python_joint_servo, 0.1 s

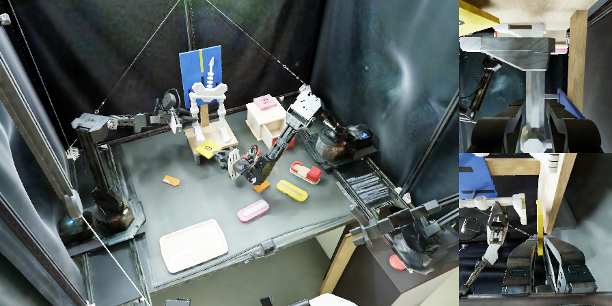R joints 14 37 11 87 -80 48, 98 33 109, 92 38 -10, -9 -5 -99, 7. L joints 52 4 35 -105 53 130, 240 66 201, -3 -98 -22, 100 -3 0, 18. Camera -826 349 1153, 63 -26 -73, -38 -92 0
right.servo_j([0.237, 0.650, 0.200, 1.518, -1.404, 0.846])
right.gripper.move(0.007)
left.servo_j([0.908, 0.062, 0.618, -1.830, 0.927, 2.263])
left.gripper.move(0.018)

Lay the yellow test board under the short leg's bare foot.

right.servo_j([0.209, 0.656, 0.196, 1.502, -1.390, 0.858])
right.gripper.move(0.000)
left.gripper.move(0.000)
